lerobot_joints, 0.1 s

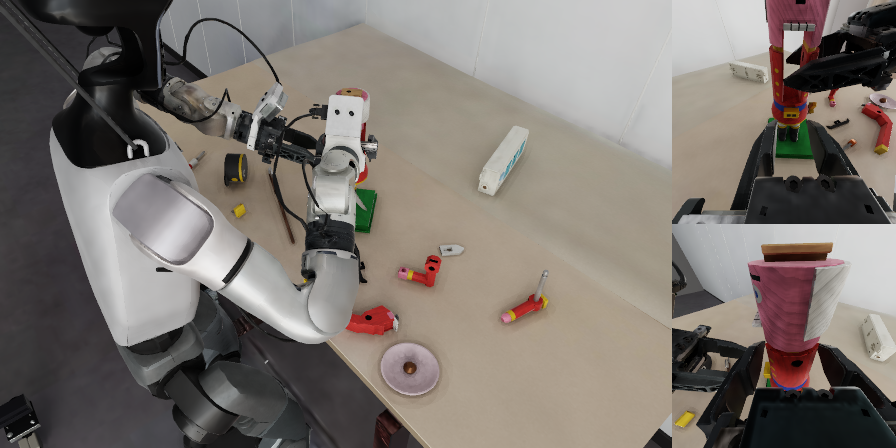R joints -41 -36 24 -24 56 41 -9, 341 19 161, 65 72 -26, 74 -67 0, 60. L joints -42 80 -59 -37 -70 1 16, 297 63 124, 71 -64 -29, -67 -74 0, 32. Camera -66 -547 624, 40 61 -69, 83 -56 0
{"right_j1.pos": -41.4, "right_j2.pos": -36.1, "right_j3.pos": 24.1, "right_j4.pos": -24.4, "right_j5.pos": 55.6, "right_j6.pos": 41.3, "right_j7.pos": -8.5, "right_grip.pos": 75, "left_j1.pos": -41.7, "left_j2.pos": 80.0, "left_j3.pos": -58.8, "left_j4.pos": -37.1, "left_j5.pos": -70.5, "left_j6.pos": 0.8, "left_j7.pos": 15.5, "left_grip.pos": 40}

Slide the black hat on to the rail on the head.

{"right_j1.pos": -40.6, "right_j2.pos": -36.7, "right_j3.pos": 23.4, "right_j4.pos": -25.8, "right_j5.pos": 56.4, "right_j6.pos": 41.9, "right_j7.pos": -9.2, "right_grip.pos": 75, "left_j1.pos": -41.7, "left_j2.pos": 80.0, "left_j3.pos": -58.8, "left_j4.pos": -37.1, "left_j5.pos": -70.5, "left_j6.pos": 0.8, "left_j7.pos": 15.5, "left_grip.pos": 42}
